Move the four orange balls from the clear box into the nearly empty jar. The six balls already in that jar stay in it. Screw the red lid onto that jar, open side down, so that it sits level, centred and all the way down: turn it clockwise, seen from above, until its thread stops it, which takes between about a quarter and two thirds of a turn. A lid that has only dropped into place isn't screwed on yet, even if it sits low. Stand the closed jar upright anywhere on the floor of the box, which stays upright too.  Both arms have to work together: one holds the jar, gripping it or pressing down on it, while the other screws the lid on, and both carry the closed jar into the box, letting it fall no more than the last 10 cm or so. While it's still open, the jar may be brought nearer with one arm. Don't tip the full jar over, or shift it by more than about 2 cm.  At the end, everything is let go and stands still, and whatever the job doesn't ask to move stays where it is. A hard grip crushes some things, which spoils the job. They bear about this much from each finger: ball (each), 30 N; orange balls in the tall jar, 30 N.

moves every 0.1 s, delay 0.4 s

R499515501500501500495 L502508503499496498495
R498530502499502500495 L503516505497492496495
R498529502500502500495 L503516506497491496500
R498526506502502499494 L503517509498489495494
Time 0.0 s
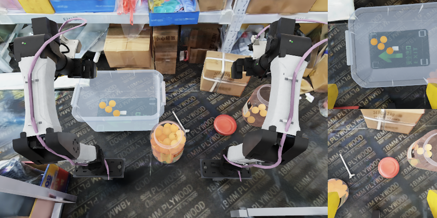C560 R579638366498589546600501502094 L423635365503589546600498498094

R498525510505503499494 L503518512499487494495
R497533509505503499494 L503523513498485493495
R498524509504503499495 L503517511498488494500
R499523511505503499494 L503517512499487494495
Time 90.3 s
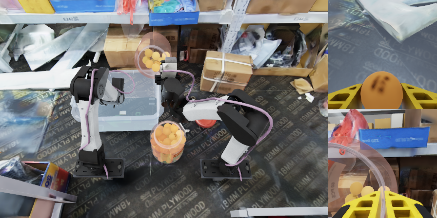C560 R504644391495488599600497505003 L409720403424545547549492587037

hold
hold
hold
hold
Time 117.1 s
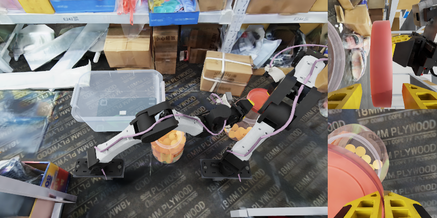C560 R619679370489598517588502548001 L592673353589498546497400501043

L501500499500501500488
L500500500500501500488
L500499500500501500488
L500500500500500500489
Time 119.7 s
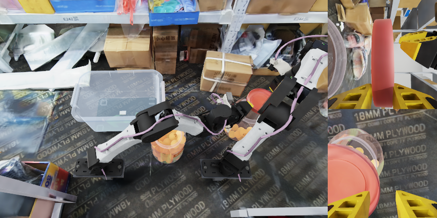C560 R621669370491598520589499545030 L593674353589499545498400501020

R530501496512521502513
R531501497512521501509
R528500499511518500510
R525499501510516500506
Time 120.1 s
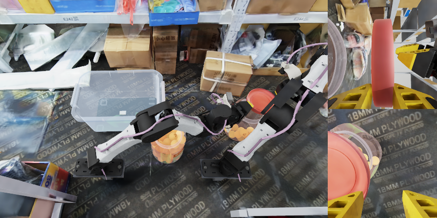C560 R629670364491596526596502527046 L593674353589499545498400501020

R516498504508510500500 L500499500520499510500
R510497505506506500500 L500499500540499520500
R505497506504503499500 L500499500557498528500
R503498505503501500500 L500499500565498533500
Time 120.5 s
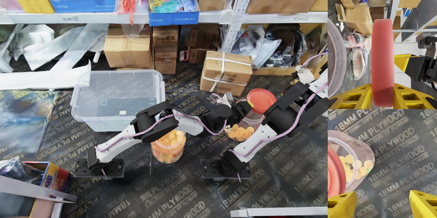C560 R638672361496594535600502508059 L593674353589499545498400501020

R502498504 L500499500570498535500
R502498504 L500500500572498536500
R502498503 L500499500573498537500
R502499502 L500499500574498537500
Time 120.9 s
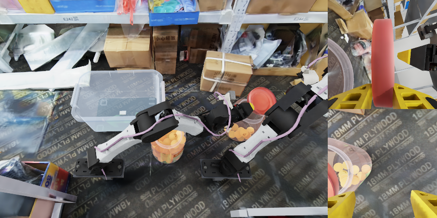C560 R640671361497592538600502503059 L593674352590498544518410460020

R502499501 L500499500574498537500
L500499500574498537500
L500500500574498538500
L500502499574497538500
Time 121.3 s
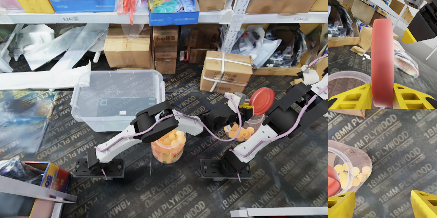C560 R640671362497592540600502503059 L594676351590499543540465415020

L500502499573497538500
L500502499573497538500
L500503499573497538500
L500503499573497538500
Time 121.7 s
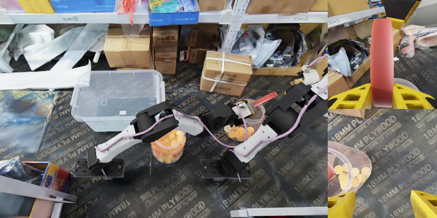C560 R640671362497592540600502503059 L594677352591499542539542418020

L500503499553498528500
L500503499532499518500
L500511499515500511500
L500518499506500509500
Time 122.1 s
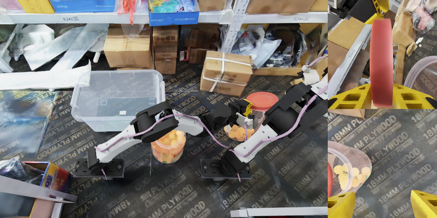C560 R640671362497592540600502503059 L593678354590500543514594469020

L500523499501500508500
L500520499499500506500
L500519498498500506500
L500518498498500505500
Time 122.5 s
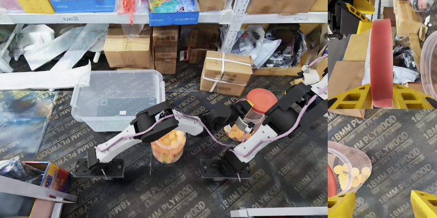C560 R640671362497592540600502503059 L592678354590501543501600496020

L500518498498500505500
L500519498497500505500
L500519498497500505500
L500518498497500505500
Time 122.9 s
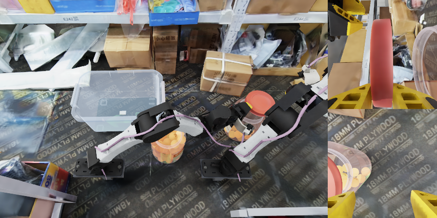C560 R640671362497591540600501503059 L592682354590504543497600496020

L500515498497500505500
L500512498497500504500
L500509498498500503500
L500507498498500502500
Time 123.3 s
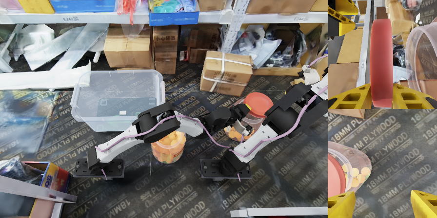C560 R640671362498591540600501503059 L592685354590507543495600496020

L500507498498500502500
L500507498498500502500
L500507498
L500506498
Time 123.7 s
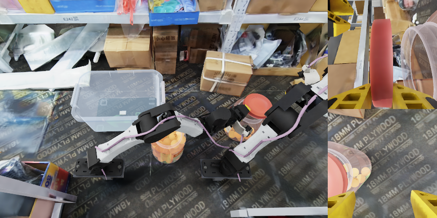C560 R640671362498591540600501503059 L592687354590508543493600495020

L500504499
L500502499
hold
hold
hold
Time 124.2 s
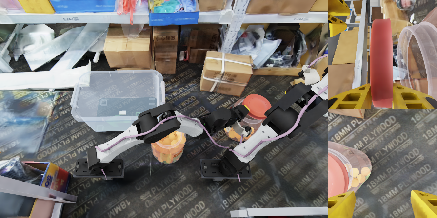C560 R640671362498591540600501503059 L592688354590510543491599494020

L500507504
L500515508
L500517507
L501512506
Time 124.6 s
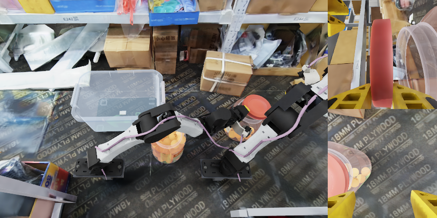C560 R640671362498591540600501503059 L592689354590511543491599493020

L501503505502501498500
L501503503
L501502502
L501503502
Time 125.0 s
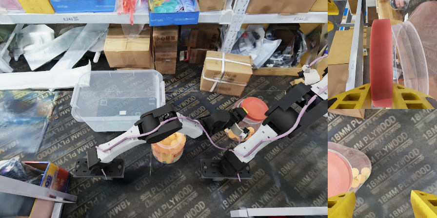C560 R640671362498591540600501503059 L592694355589512544490599493020

L500503502
L499503501
L497503501
L496503500
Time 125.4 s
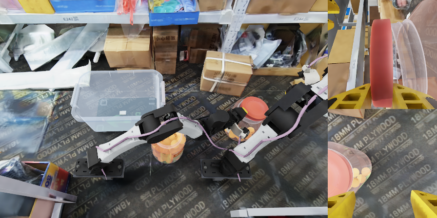C560 R640671362498591540600501503059 L592694355589510544492599494020

L495503499
L494503499
L495502499
L496502499
L497502499
L498502499
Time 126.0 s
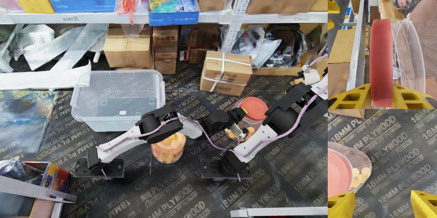C560 R640671362498591540600501503059 L591695355589510544492600494020

L497501499500501501514
L497501499500501501506
L496501499
L496500499
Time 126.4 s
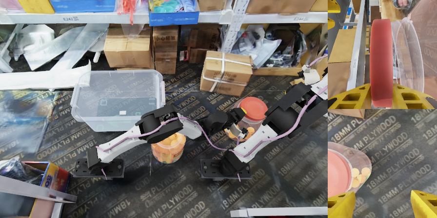C560 R640671362497591540600502503059 L591695355589509544493600494020

L496491499
L495485499
L488479495500500500500
L482471491499500502500
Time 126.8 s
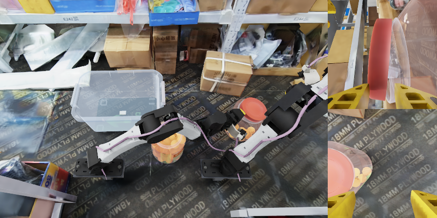C560 R640671362497591540600502503059 L589699354589512543490599493026

L488463493
L498459497501500496500
L504466499481496484500
L503478499460493475500
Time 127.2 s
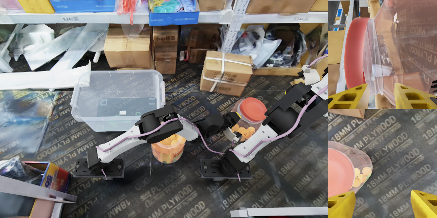C560 R640671362497591540600502503059 L584704352588521542482598490026

L503481499442491467500
L503479500434489462500
R490505500497496499505 L503480499429488460500
R479509501493492498505 L504479499427488459500
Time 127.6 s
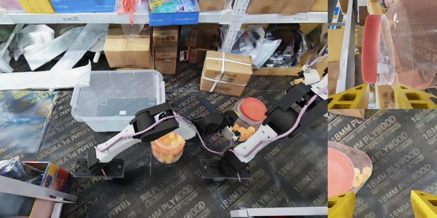C560 R640671362497591540600502503059 L583699352588520542489597477026

R467515500489488497511 L504482499443490468511
R456517500487484496509 L504485500460493477511
R463510497489486495505 L504485500477495485507
R466507495489486494509 L505488501482496489513
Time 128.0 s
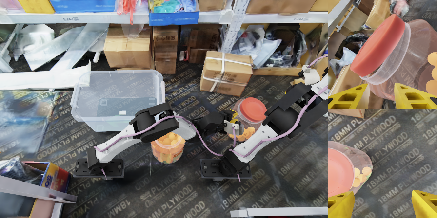C560 R639672362497592539600502504063 L583699350589519542522561424026

R466508494489485493509 L506492501483496491512
R468509494489486495505 L507493501486497492506
R467510494489486495508 L508493502487497492507
R473508494490488495508 L509494502488497493507
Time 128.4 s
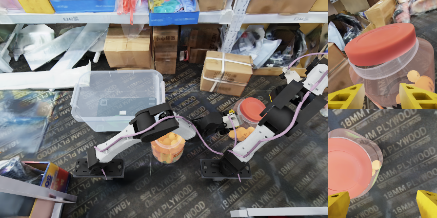C560 R627677364493596527598502518076 L584699350589520542535529411042

R473508493491489495505 L509497502489497494500
R477505494492490496500 L508501502490497495500
R486502493495493496500 L506502501493498497500
R488501493496494496506 L505504501494498498500
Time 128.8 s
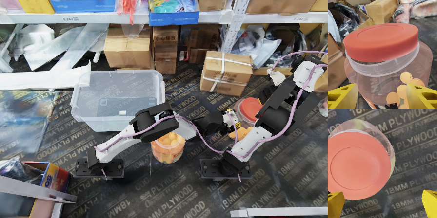C560 R616682364493599515595502532087 L584699350588522542539514409055

R488502492495495497506 L506503501495499498500
R487501494496494497500 L506501502496499497500
R487501494496495497500 L507501502496499497500
R488502493496495498500 L506500502496499497500
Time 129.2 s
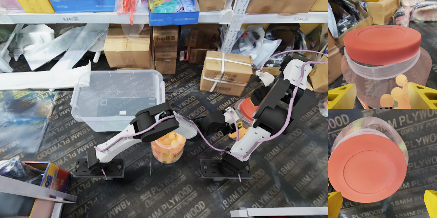C560 R611684365494599509592502538090 L585700350588523542541506409055

R488502492496495498500 L507500502497499497500
R488501493496496498500 L506499502497499497500
R490500492497497498500 L506499502498499498500
R493499493497498499500 L505498502
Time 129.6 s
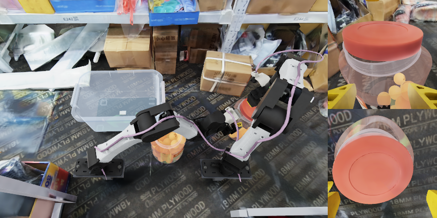C560 R608685365495600506590502543093 L586701350588524541542501409055

R495499492 L505497502
R496498492 L506497502
R496498493 L506496502
R496498493 L504497501
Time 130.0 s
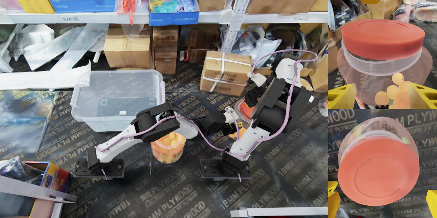C560 R606686365495600503589502545093 L586701350588525541543498410055

R496498494 L502499500
R497498496
R498499498
hold
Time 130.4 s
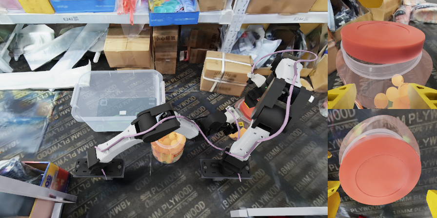C560 R606686364496600502589503546093 L587700350588524541543498410055

hold
hold
hold
hold
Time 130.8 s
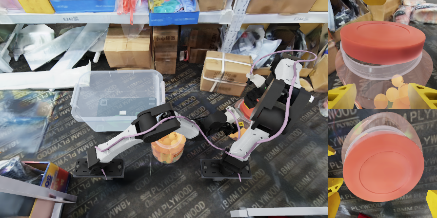C560 R605685363496600502589503546093 L587701350588524541543498410055

R500503500501505500500
R500505499501510500500
R501508500501518500500
R503510502502523499500
R504511503502527499500
R504512502502529499500
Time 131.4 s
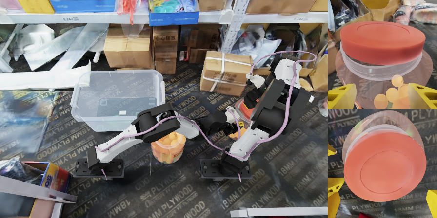C560 R605686362496600501590504544093 L587701350588524541543498410055

R505513503503529499500
R506515503503528499500
R506515505502520499500
R506514506502513498500
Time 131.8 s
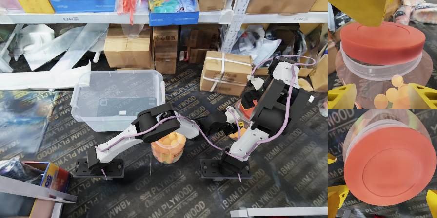C560 R604689361495600501597504523093 L587701350588524541543498410055

R505515507502508499500
R504517505501505500500
R505518505500503500500
R505518505
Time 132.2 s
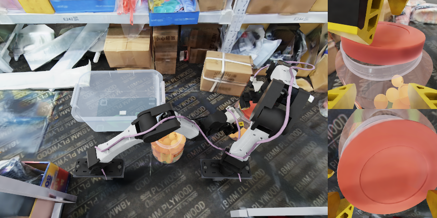C560 R604693360496600501600504503093 L587701350588524541543498410055

R504516504
R503515503499502501500
R503515502498502501500
R503515502497501501500
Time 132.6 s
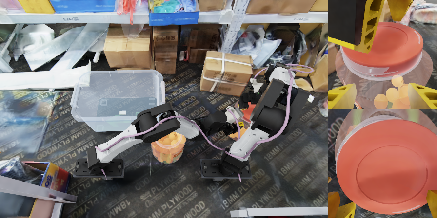C560 R604696360496600502600504500093 L587701350588524541543498410055

R502515500497501502500
R501515499497501502500
R501515499497501502500
R501515499497501502500
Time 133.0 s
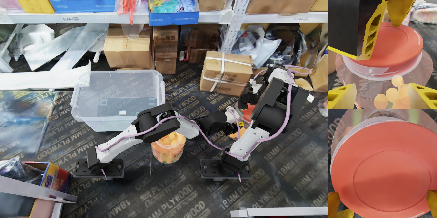C560 R604699360496600501600504499093 L587701350588524541543498410055

R501515499497501502500
R501515499497501502500
R501514499497501502500
R501514499497501502500
R501514499497501502500
R501514499497501502500
R500514499497501502500
R500514499497501502500
R501514499497501502500
R501515499497501502500
R501514499497501502500
R500505499499501501500
R499495500500501500500
R502492501
R505489504
R507489505
R509491507
R508495506
R506498504
R505501503
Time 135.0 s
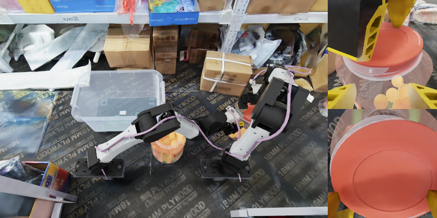C560 R604697360496600501600504499093 L587701350588524541543498410055

R505503504
R505506504
R505508504
R505507503
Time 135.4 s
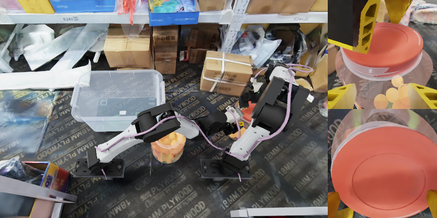C560 R605697361496600501600504499093 L587701350588524541543498410055

R503508501
R503509500499500501500
R502510499498500501500
R501511498497500502500
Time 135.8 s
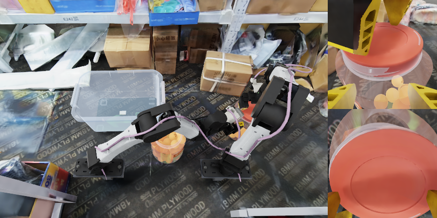C560 R605698361496600501600504499093 L587701350588524541543498410055

R502510498
R502510498
R502510499
R502510499
R502510499
R502510498
R502510498
R502510498
R502510498
R502510498
R502510498
R502510499
R502510499
R501511497497500502500 L502502502
R500511495497500502500 L505504502
R500511495497500502500 L509508503
R500511495497500502500 L510514503
R500511495497500502500 L506516502
R500511495497500502500 L501519500499501504500
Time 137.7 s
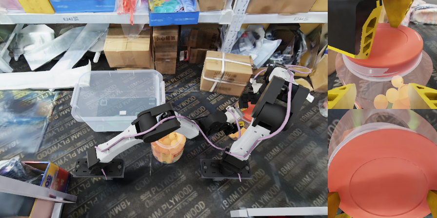C560 R605699361496600501600504499093 L588700350588523542543497410055

R500511495497500502500 L497519499498501505500
R500511495497500502500 L497518498498501505500
R500511495497500502500 L497520498498500506500
R500511495497500502500 L496523499498500506500
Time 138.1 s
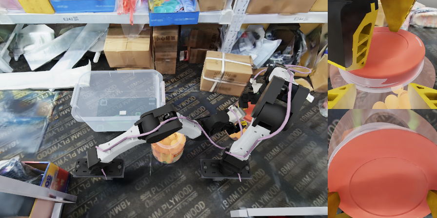C560 R605699361496600501600504499093 L591702351588521542543497410055

R500511495497500502500 L496524498498500507500
R500511495497500502500 L496522499498501506500
R500511495497500502500 L496521498498501506500
R500511495497500502500 L496521498498501506500
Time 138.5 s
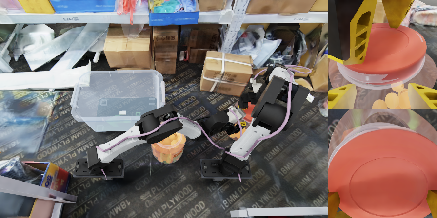C560 R605699361496600501600504499093 L591703351588523542543497410055

R500511495497500502500 L496521498498500506500
R500511495497500502500 L496521498498500506500
R500511495497500502500 L496521498498500506500
R500511495497500502500 L496521498498501506500
R500511495497500502500 L496520498498501506500
R500511495497500502500 L496519498498501506500
R500511495497500502500 L496519498498501506500
R499511495497500502500 L496519498498501506500
R499511495497500502500 L496519498498501506500
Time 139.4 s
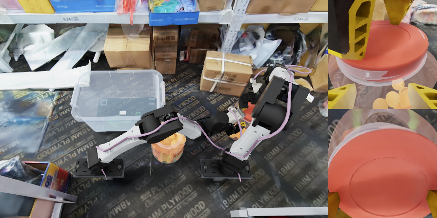C560 R605699361496600501600504499093 L591703351588522542544498410055

R499511495497500502500 L496518498498500506500
R499511495497500502500 L496517498498500505500
R499511495497500502500 L496517498498500505500
R499511495497500502500 L496517498498501505500
R499511494497500503500 L496517498498501505500
R499511494497500503500 L496516498498500505500
R499511494497500503500 L496516498498500505500
R499511495497500502500 L496516498498500505500
R499511495497500502500 L496516498498501505500
R499511495497500502500 L496516498498501505500
R499511494497500503500 L496516498498500505500
R499511494497500503500 L496516498498500505500
R499511494496512502500 L496516498498501505500
R499511495496524502500 L496516498498501505500
R499511495496535501500 L496516498498500505500
R498511494496542501500 L496515499498500505500
R498511494496545501500 L496515499499500504500
R498511494496546501500 L496514499499500504500
R499511493496546501500 L496514499499500504500
R499511494496547501500 L497513499499500504500
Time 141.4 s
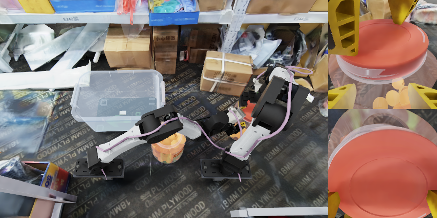C560 R606699361497600502597503476093 L591704351588523542543498410055

R499511493495547501500 L497513499499500504500
R498511493495547502500 L497512499499500504500
R498511493495547502500 L497512499499500503500
R498511492495548502500 L497512499499500503500
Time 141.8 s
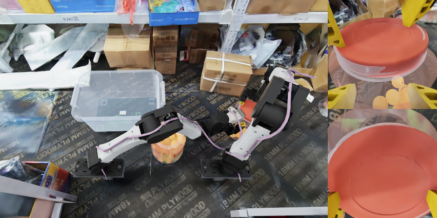C560 R605699361499600503580503440093 L591704351588523542543498410055

R498511492495548502500 L497512499499500503500
R497511491495548502500 L497511499499500503500
R497511491494548502500 L497511499499500503500
R496511490494547502500 L497510499499500503500
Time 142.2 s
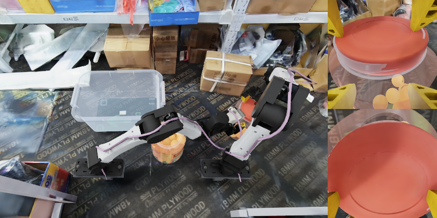C560 R605699361501600504548503413093 L591705351588524542543498410055

R495511490494547503500 L497510499499500503500
R494511490494547503500 L497509499
R494511490495535504500 L497509499
R493511491495523504500 L497508499
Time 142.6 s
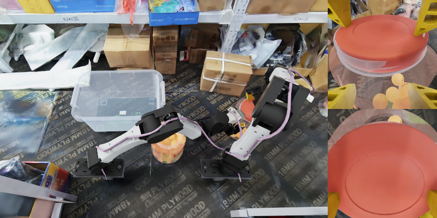C560 R606699361504600503508503400093 L590705351588524541543498410055

R493511491495514505500 L497508500
R493511491495508505500 L497508500
R493511491495506505500 L497508499
R493511491495504505500 L497508500
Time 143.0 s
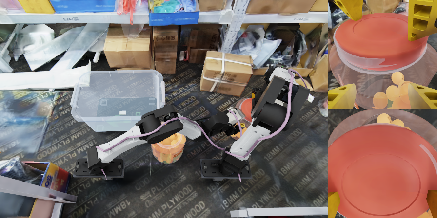C560 R606699360505600502474503403093 L590705351588525541543498410055

R492511491495504505500 L497508500
R492511491495503505500 L497508499
R492511491495503505500 L497508500
R492511491495503505500 L497508500
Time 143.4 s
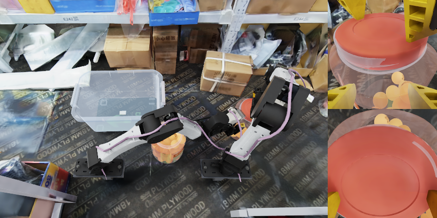C560 R606699360505600502470503405093 L590705351588525541543498410055

R492511491495503505500 L497508499
R492511491495503505500 L497508499
R492511491495503505500 L497508499
R495511493495503505500 L500497500500500500500
R497511494495503505500 L503488500501500498500
R498511495495502505500 L504483500501500497500
R497511495495502504500 L506484502501500497500
R497511495495502504500 L509484503501500497500
R497511494495502504500 L508489502501500496500
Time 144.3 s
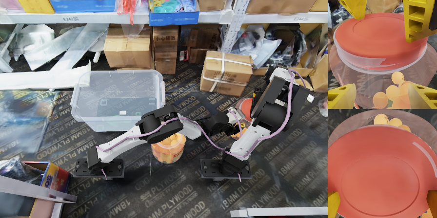C560 R606699360505600501469503405093 L590705351588525541543498410055

R496511493495502504500 L507494502501500496500
R495511493495501504500 L505494502501500496500
R494511492495501504500 L503497501
R494511492495501504500 L501499500500500499500
